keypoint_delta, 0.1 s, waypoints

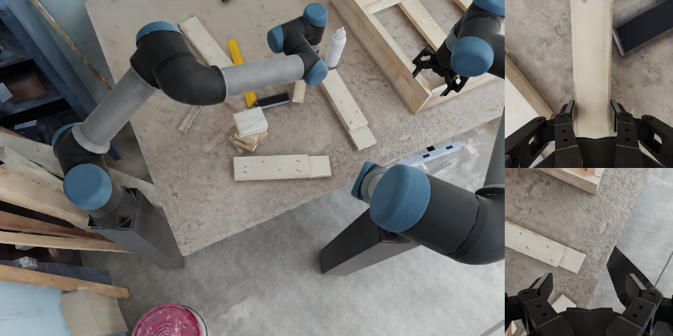R 520 817 611, -1 100 0, 72 0 -69, 85. L 206 1078 847, 0 100 0, -98 0 18, 38. Camera 1135, 1 92 39, 100 -2 0

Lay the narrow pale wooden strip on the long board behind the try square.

R500500500 L377499585537499488463499513
